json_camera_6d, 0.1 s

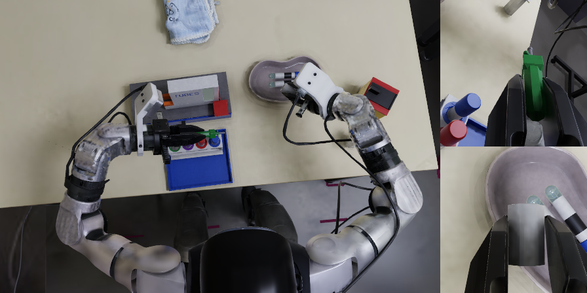R 154 -122 860, -63 -35 70, 54 -84 7, 19. L -41 -24 757, 96 -5 29, 25 68 -69, 11. Camera 921, 0 -15 -99
{"right": {"position": [0.154, -0.122, 0.860], "rotation": [-0.560, -0.418, -0.715, 0.539, -0.839, 0.068], "gripper": 0.019}, "left": {"position": [-0.041, -0.024, 0.757], "rotation": [0.158, -0.732, -0.663, 0.247, 0.679, -0.691], "gripper": 0.011}}

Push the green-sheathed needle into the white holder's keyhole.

{"right": {"position": [0.179, -0.147, 0.882], "rotation": [-0.511, -0.570, -0.643, 0.682, -0.725, 0.100], "gripper": 0.000}, "left": {"position": [-0.040, -0.024, 0.757], "rotation": [0.158, -0.732, -0.663, 0.245, 0.679, -0.692], "gripper": 0.000}}
